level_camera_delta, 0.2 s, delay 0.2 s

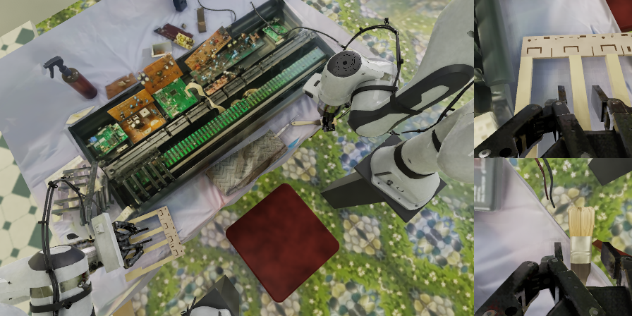R 312 810 347, 21 98 1, 4 0 -100, 46. L -283 794 -42, 52 82 24, 42 0 -91, 32. Camera 825, 0 97 25, 100 0 0

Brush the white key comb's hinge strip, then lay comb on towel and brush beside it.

R500500500500500500460 L500500501500500500469
